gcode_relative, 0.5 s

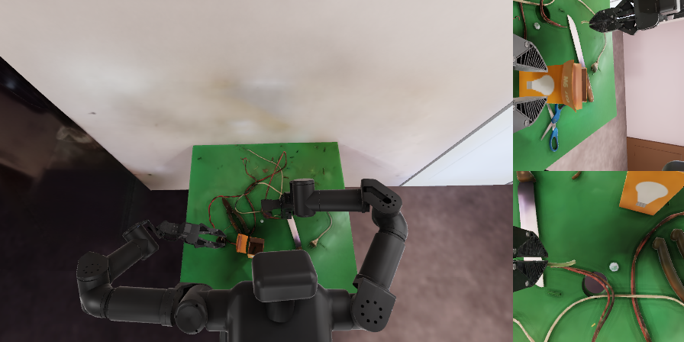R 369 -57 109, -5 10 -99, 99 14 -3, 5. L 236 207 182, -11 -91 -41, -99 12 0, 30. Camera 49 49 1361, 39 2 -92, 1 -100 -1

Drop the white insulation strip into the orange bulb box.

T1 G91 G1 X-79.3 Y64.5 Z64.6 A9.4 B0.6 C23.1 S1.2
T2 G91 G1 X0.0 Y0.0 Z0.0 A0.0 B0.0 C0.0 S29.8
